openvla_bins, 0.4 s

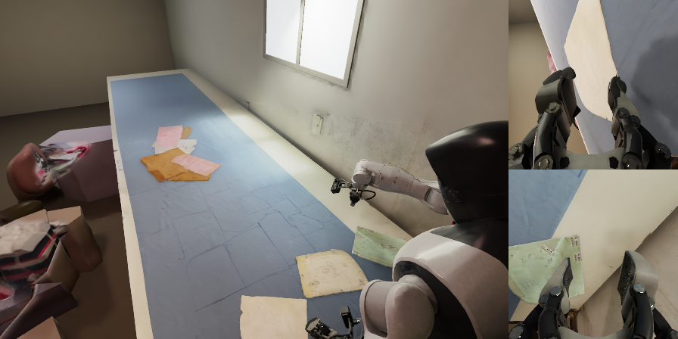R 524 164 1396, 9 63 77, 42 -73 55, 55. L 214 591 981, -60 1 80, 36 90 25, 34. Camera 1077, 0 -83 -55

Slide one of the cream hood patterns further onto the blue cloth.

129 133 123 121 129 125 106 129 135 125 124 127 134 71
